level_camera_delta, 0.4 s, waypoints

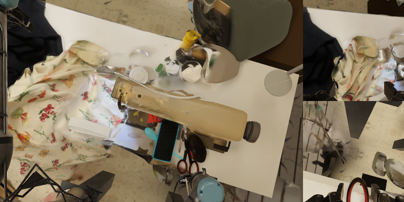R 173 1068 -146, 1 100 0, -100 1 5, 52. L -422 789 362, 26 95 -17, 91 -30 -28, 88. Camera 1088, 0 99 15, 100 0 0

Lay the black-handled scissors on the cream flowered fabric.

R500502499500500500459 L500500500
